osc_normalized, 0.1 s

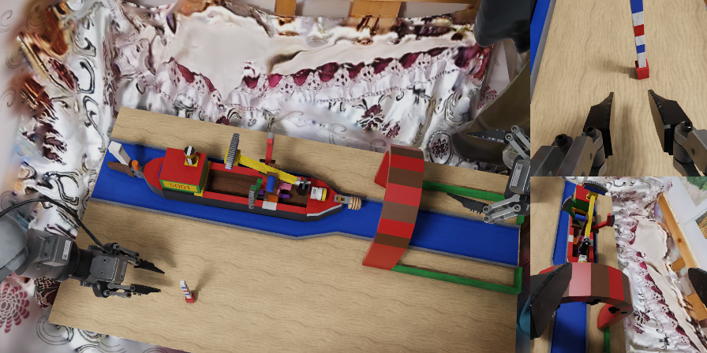R 492 -212 470, 47 73 -50, 87 -26 43, 91. L 378 259 193, 1 -71 -70, -99 10 -11, 28. Camera 106 59 1290, 40 1 -92, 3 -100 0

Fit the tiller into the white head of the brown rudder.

[0.000, 0.000, 0.000, 0.000, 0.000, 0.000, -0.82, -0.014, -0.016, -0.023, -0.107, 0.050, 0.000, 0.47]
